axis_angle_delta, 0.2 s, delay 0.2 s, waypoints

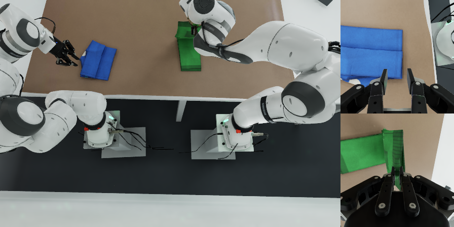R 435 -117 250, 51 0 -86, 86 -2 51, 11. L 260 493 154, -6 -36 -93, -99 10 3, 36. Camera -266 -4 1055, 27 -1 -96, 2 -100 1

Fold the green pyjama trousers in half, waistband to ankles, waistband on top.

right position: -6.0 -0.2 -3.7; rotation: -0.38 -0.41 0.83 1.1; gripper: 0.0
left position: -0.5 -0.5 0.1; rotation: -0.28 -0.82 -0.49 1.6; gripper: 3.7
